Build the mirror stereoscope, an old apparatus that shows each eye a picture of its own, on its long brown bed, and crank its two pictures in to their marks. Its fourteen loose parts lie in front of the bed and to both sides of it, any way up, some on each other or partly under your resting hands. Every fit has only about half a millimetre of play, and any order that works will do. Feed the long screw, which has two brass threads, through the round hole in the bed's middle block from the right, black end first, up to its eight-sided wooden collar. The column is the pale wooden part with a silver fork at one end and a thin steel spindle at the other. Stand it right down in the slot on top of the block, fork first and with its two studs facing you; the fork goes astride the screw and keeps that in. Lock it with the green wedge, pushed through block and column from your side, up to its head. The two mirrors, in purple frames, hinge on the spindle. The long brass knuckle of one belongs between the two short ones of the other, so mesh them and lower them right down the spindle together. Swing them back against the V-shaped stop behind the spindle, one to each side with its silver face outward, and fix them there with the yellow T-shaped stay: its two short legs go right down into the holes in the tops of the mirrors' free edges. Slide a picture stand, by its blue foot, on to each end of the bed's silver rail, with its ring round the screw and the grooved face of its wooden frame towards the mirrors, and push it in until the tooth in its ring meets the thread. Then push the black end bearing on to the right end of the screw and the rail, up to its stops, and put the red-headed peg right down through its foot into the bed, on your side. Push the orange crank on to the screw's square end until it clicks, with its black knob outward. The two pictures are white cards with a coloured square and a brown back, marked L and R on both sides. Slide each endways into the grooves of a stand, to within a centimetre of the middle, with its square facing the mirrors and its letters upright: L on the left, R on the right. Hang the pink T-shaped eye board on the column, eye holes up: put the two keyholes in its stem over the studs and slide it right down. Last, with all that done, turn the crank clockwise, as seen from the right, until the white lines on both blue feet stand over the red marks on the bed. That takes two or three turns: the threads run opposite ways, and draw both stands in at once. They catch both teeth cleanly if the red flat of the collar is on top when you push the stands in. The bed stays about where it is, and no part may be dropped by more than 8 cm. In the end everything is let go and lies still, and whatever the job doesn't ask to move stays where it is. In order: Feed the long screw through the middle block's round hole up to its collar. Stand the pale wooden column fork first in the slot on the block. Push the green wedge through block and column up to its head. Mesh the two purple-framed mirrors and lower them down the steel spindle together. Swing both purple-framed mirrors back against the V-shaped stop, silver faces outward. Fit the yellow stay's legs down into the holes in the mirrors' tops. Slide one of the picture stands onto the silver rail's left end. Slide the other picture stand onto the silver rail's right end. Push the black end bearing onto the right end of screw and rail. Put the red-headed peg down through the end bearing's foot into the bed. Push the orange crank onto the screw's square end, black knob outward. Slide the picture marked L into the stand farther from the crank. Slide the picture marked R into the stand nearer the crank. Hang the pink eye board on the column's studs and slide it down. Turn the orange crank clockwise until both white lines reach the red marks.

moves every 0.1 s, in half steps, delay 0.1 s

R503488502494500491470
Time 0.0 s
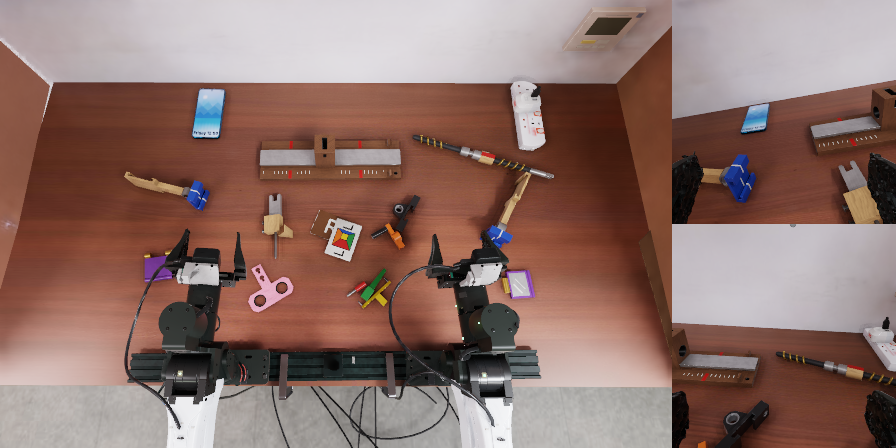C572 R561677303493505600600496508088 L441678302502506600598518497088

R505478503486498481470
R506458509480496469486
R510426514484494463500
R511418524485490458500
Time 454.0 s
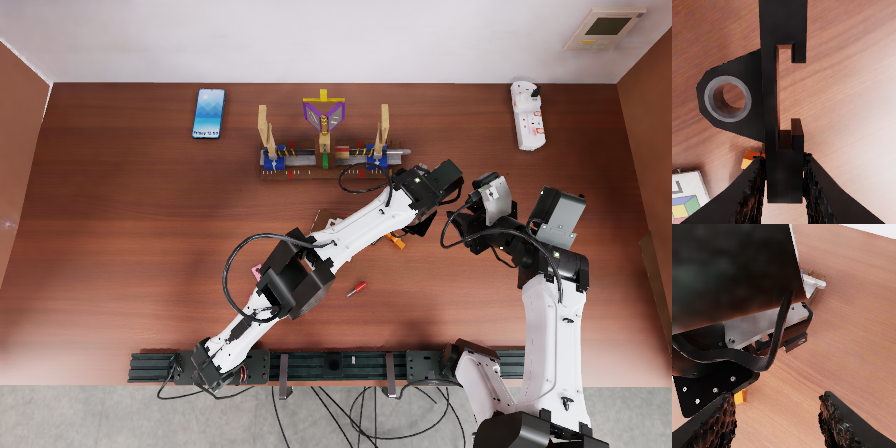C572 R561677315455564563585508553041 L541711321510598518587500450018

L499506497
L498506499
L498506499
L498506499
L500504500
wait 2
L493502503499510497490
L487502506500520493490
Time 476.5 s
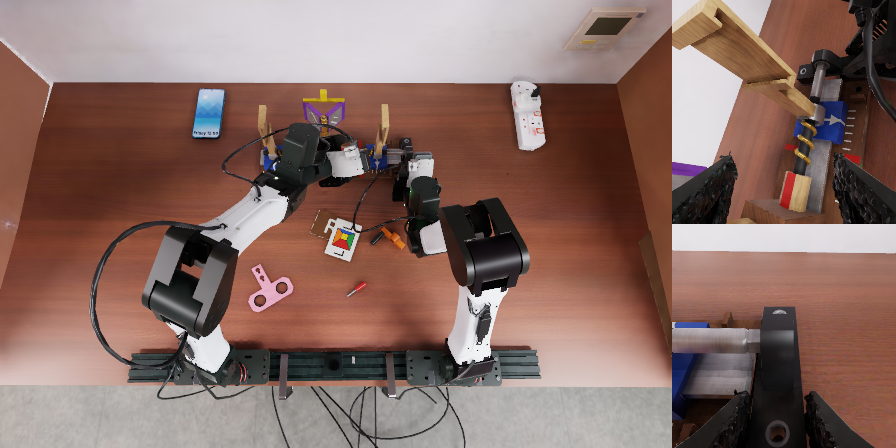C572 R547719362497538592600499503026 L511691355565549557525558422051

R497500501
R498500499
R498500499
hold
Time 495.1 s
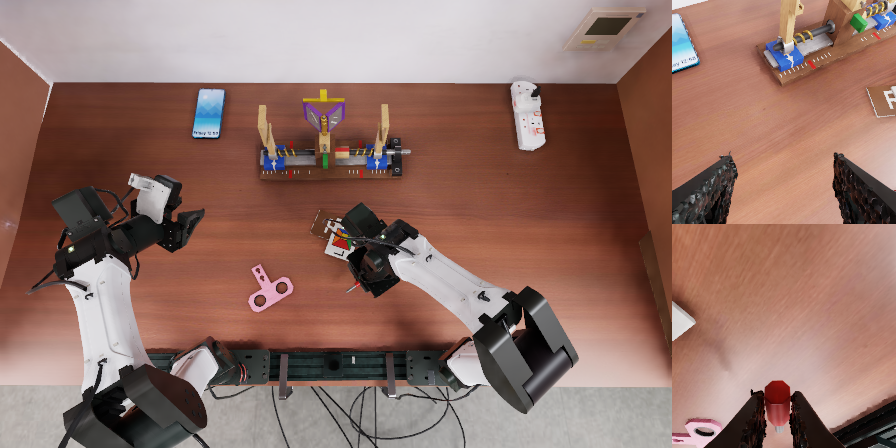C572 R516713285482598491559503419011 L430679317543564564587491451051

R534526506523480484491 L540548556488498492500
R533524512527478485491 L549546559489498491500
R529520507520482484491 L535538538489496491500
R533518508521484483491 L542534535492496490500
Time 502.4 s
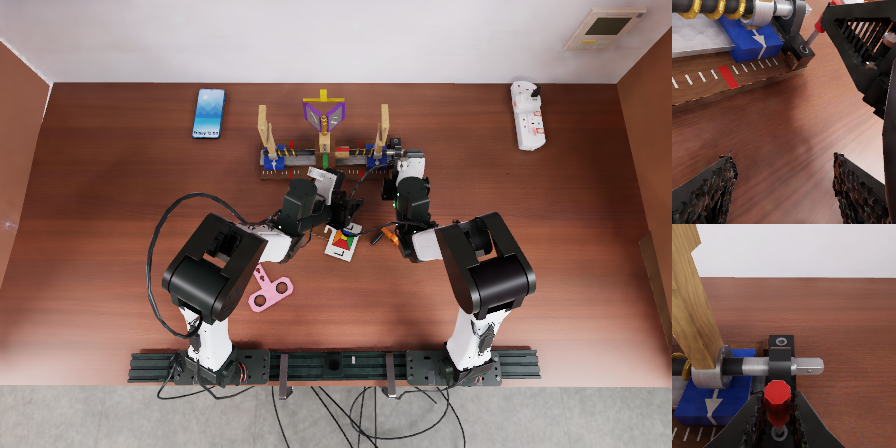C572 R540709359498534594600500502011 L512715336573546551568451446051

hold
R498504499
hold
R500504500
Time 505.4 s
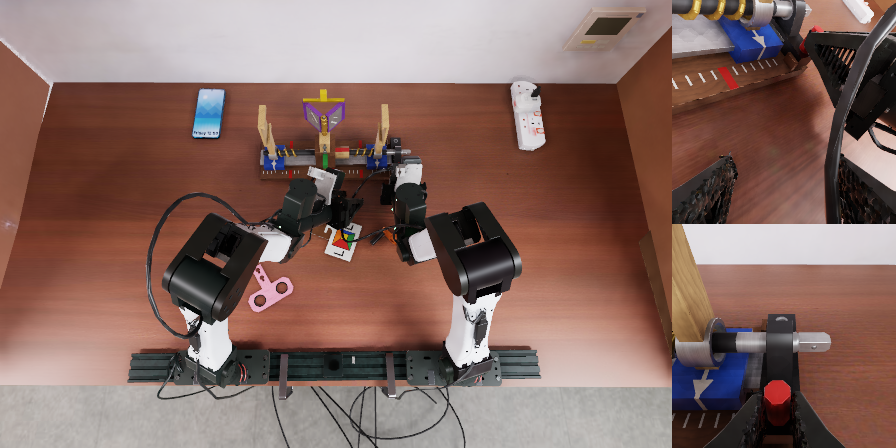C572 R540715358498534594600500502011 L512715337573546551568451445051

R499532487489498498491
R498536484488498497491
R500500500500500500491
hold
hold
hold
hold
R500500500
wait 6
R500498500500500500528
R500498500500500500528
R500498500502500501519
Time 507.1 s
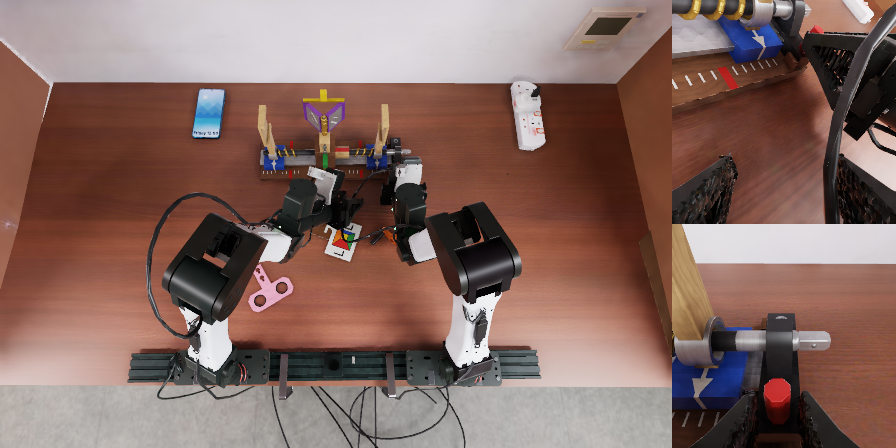C572 R540716358498534594600500502028 L512715337573546551568451445051

R499496502
R499496502
hold
R496486481
R493478464503500502500
R495478465
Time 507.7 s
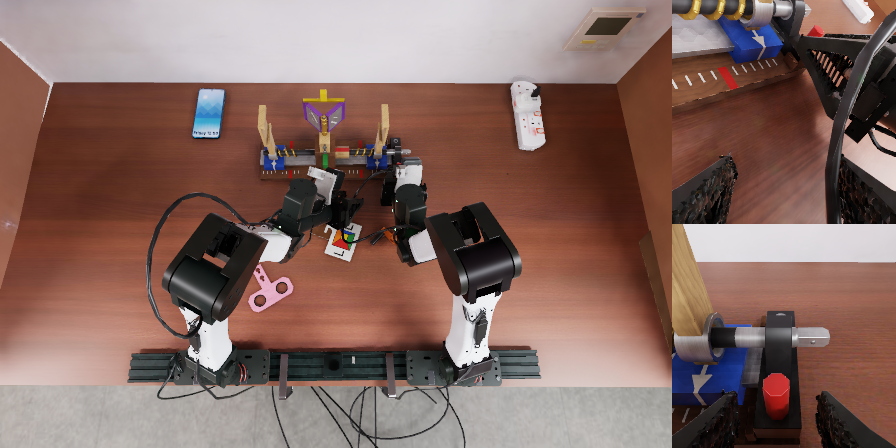C572 R540717357498535594600500502038 L512715337573546551568451445051

R493460471508502503500
R493458471509502504500
R495460468508502503500
R495466475507504504500
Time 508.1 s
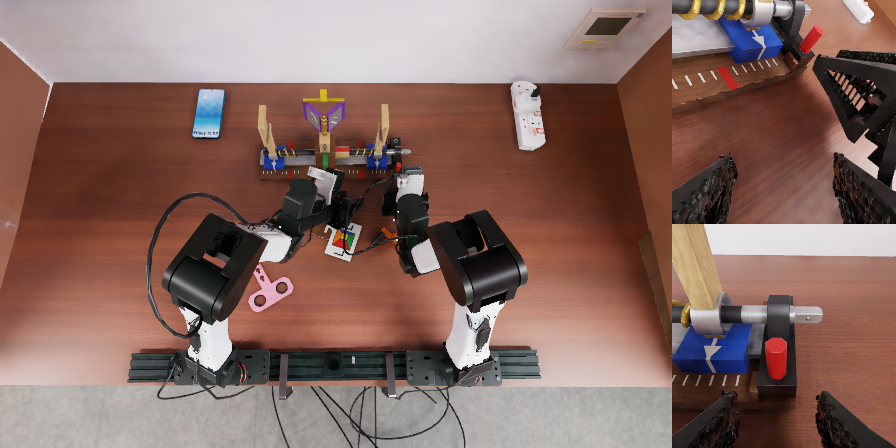C572 R540715351497536593600499503038 L512715337573546551568451445051

R496470481505504503500
R498472482505502503500
R498474482
R498476482
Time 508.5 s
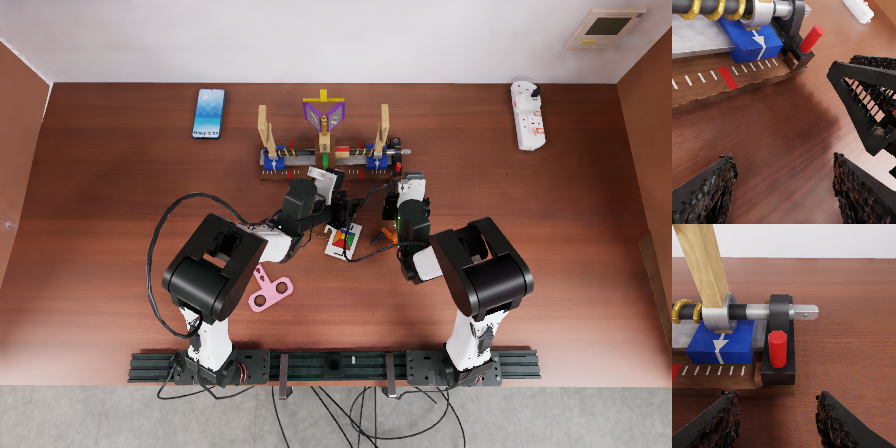C572 R540713348497535594600500503038 L512715337573546551568451445051

R496476481
R497476483504502501500
R495476489
R496476495506502502500
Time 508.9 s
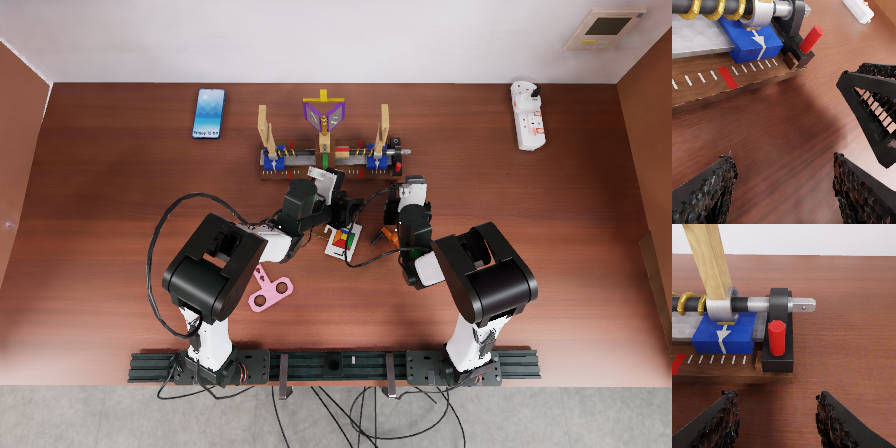C572 R541713345497536593600499504038 L512715337573546551568451445051

R495482497
R497482498
R497482498
R497482498
R497484498
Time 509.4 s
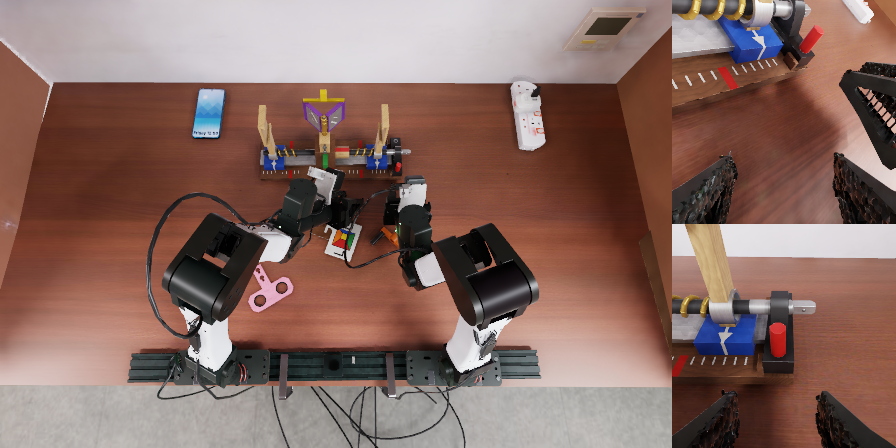C572 R540712344497535594600499503038 L512715337573546551568451445051

R498488499
R500494500
hold
hold
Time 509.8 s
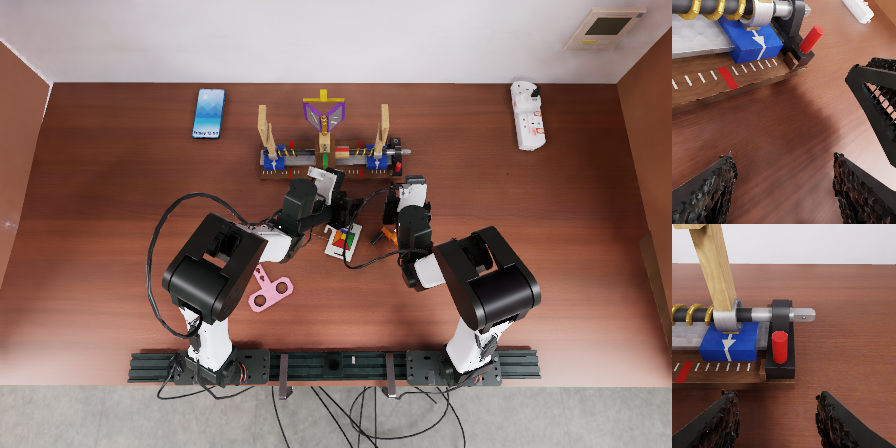C572 R540710344498533594600500503038 L512715337573546551568451445051

hold
R513490516494494494500 L513476513496498499514
R525482531490488486500 L525452524492494497514
R522474536495488489500 L524446526493494496507
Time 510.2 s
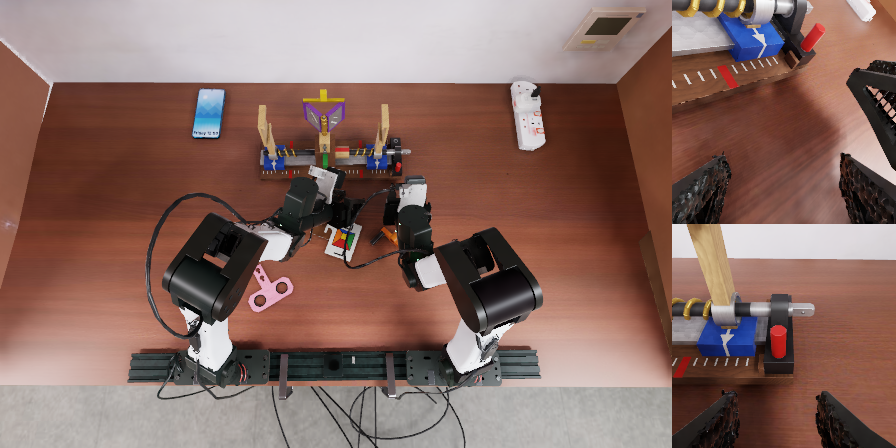C572 R541712344498537593600498503038 L513715337573548549569450447061

R527456539493478488500 L526442522486490496500
R533458529482470483500 L527446518474484499500
R546440514479462484500 L533438512469480503500
R543422504482456488500 L532426509469478503500
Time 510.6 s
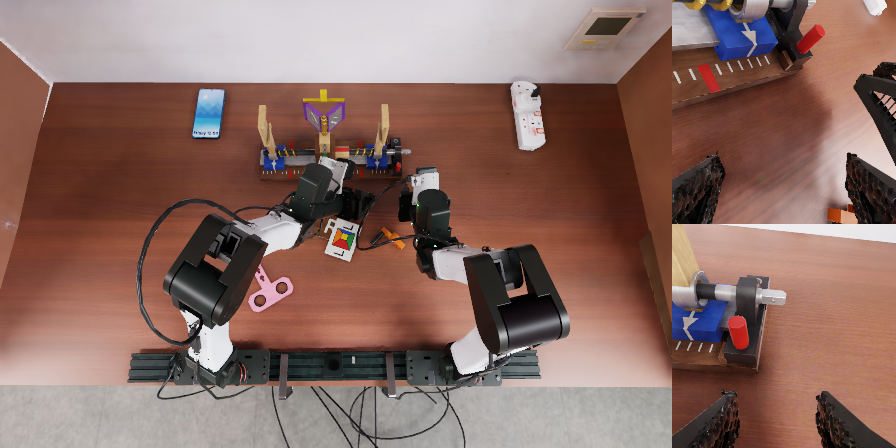C572 R550711345496551586599492509038 L518713338570557542571444458064

R517432507493462493500 L517430514484480499500
R508434496497462498500 L508438510488480499500
R509444472489464502500 L501454498482480505500
R521440461488466504500 L504458493478480507500
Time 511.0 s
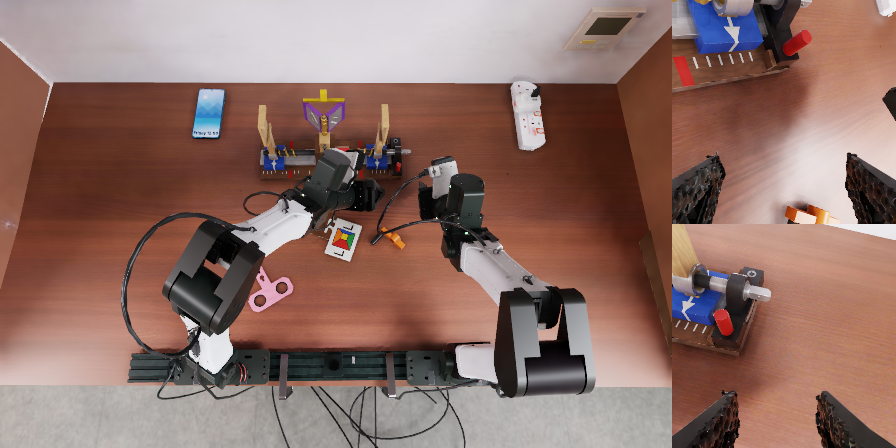C572 R556704341487563577597491524038 L522709337565567537576441472064

R516416470500466507500 L506452492483480508500
R508410470503466509500 L501454488483480508500
R507412461503466509500 L497460483482480509500
R501428481509472508500 L496460495492484504500
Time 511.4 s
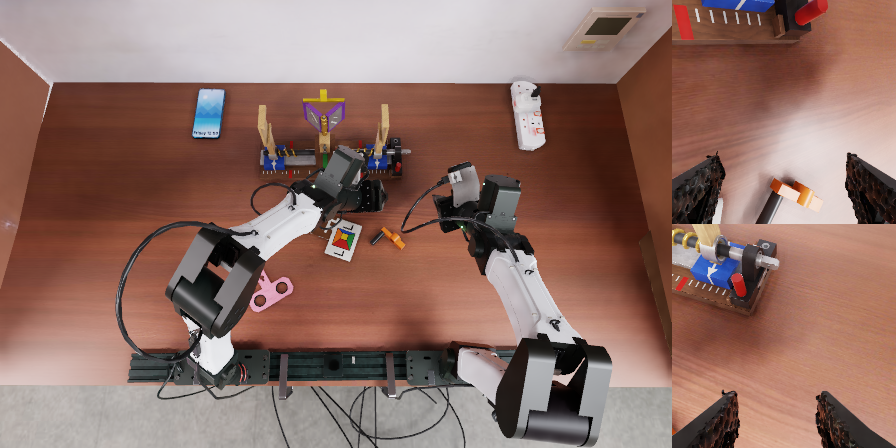C572 R561697331477570568594498534038 L523708333557577529582444487064

R496428481511474509500 L501454498494484506500
R493430464507476512500 L501454491487482508500
R496420452507476514500 L506452487483480511500
R496424478512480511500 L505460496491484506500
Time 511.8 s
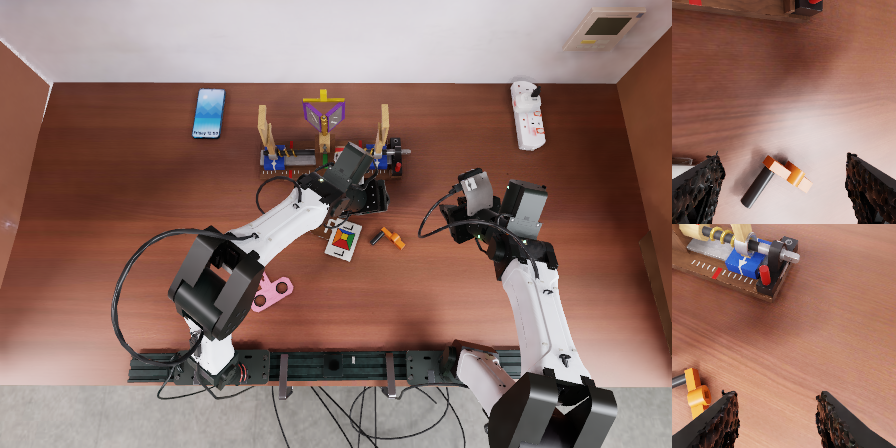C572 R562690322468571563591504542038 L524705329551583523585448498064

R493426478515480510500 L509472494483482511500
R489430466511480512500 L511484483472478517500
R491440474512484511500 L526494483465476520500
R491446499514486507500 L534506485462474520500
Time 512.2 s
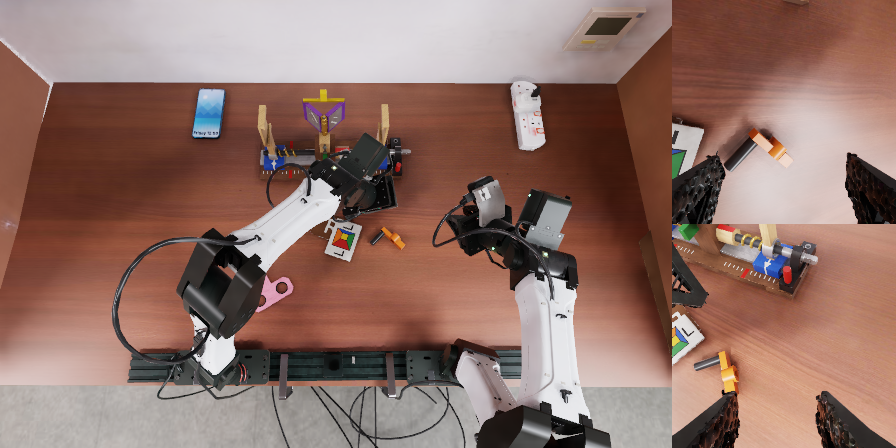C572 R562682315461568562588508547038 L526699326544588515588454511064

R493466507511488505500 L531520482463472523500
R497476508507492504500 L528524480466472523500
R499478509507494504500 L522526474467474524500
R499478509505494503500 L517524475473476523500
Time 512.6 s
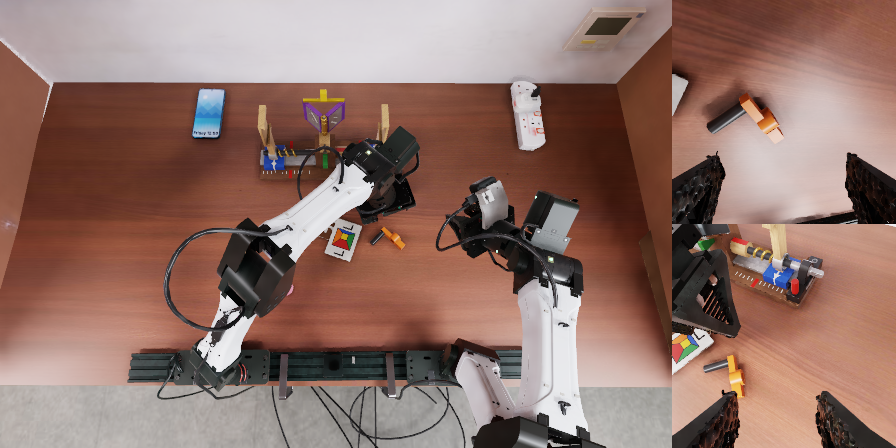C572 R561679314458566563586507550038 L532701321532595498591470529064

R500484507505494503500 L511520481481478518500
R499492504 L505522489488484514500
L500522493492488512500
L496526495493490510500
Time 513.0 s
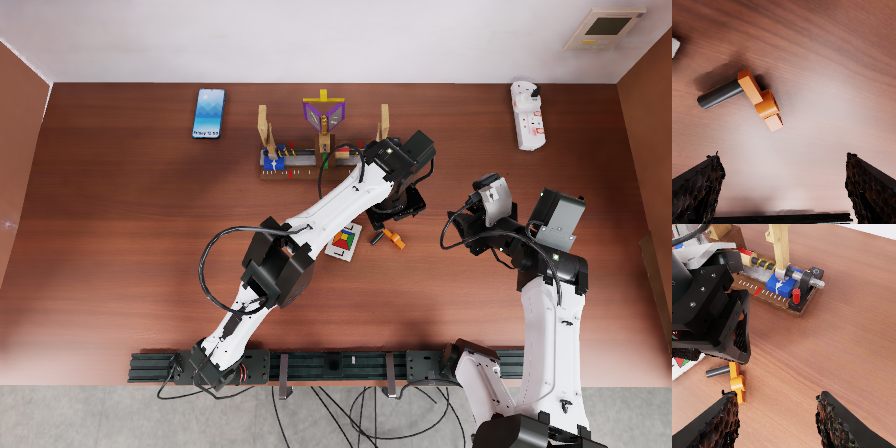C572 R561677315456563563585507552038 L536704318525596490590480538064

L493526493496492509500
L493526493496494509500
L492528490495496511500
L492532490495496511500
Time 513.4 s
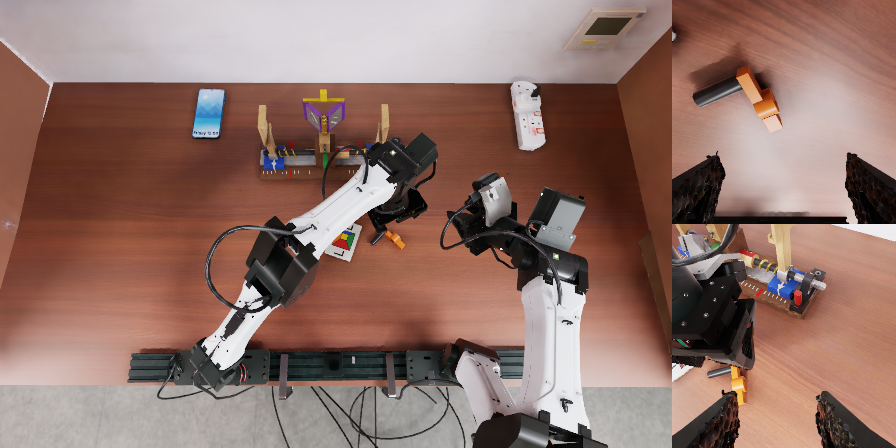C572 R561677315455563563585507553038 L537705317524596489589482541064

L491530492496496509500
L489522495497496508500
L488518497497498508500
L486518496497498508500
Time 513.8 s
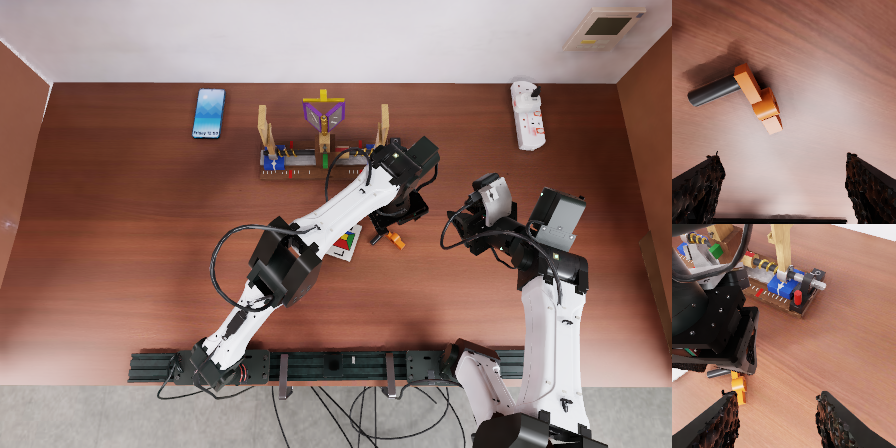C572 R561677315455563563585507553038 L537707317523597488589483542064

L485518497497498508500
L485518497497498508500
L486516496497498508500
L489514498498498506500
L491510499
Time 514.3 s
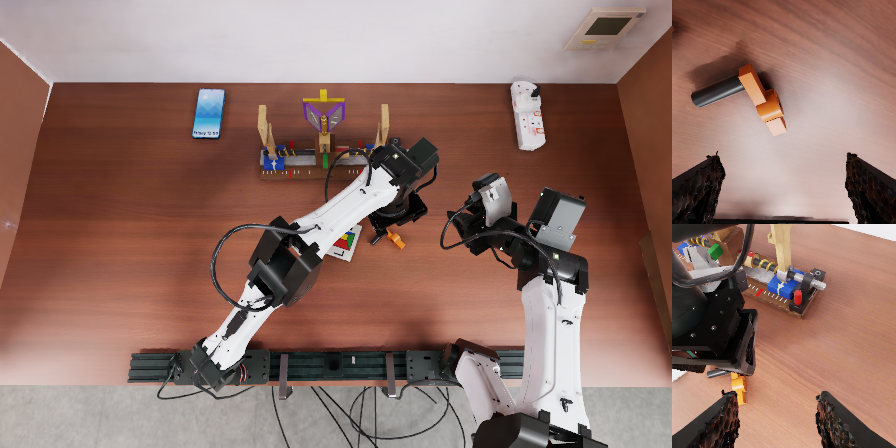C572 R561677315455563563585507553038 L537708316522597488589485543064

L493506500
L497502501
hold
hold
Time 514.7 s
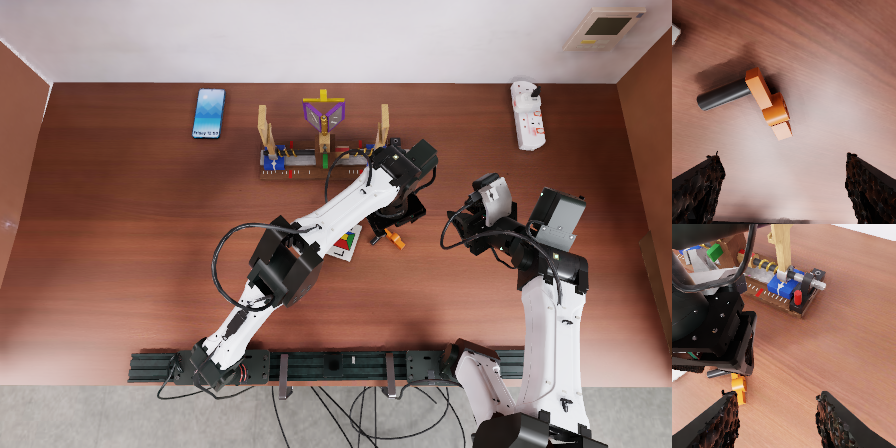C572 R561677315455563563585507553038 L536709316521597488589487543064

hold
hold
hold
R491508513489500498524 L484478516504504493500
R482514527480498494524 L467458531509508489500
